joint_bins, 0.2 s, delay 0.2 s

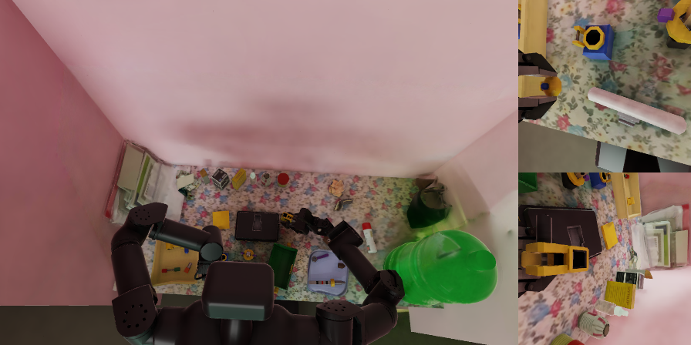R joints -22 -48 56 -80 -30 -6 37, 420 -138 84, 27 82 -51, 95 -31 0, 24. L joints -72 30 -121 -117 104 70 45, 176 173 61, -4 20 -98, -99 -11 2, 26. Camera 65 -43 1399, 40 2 -92, 6 -100 1

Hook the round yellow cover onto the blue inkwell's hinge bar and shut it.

120 138 135 128 135 134 135 0 124 147 127 111 90 118 97 0
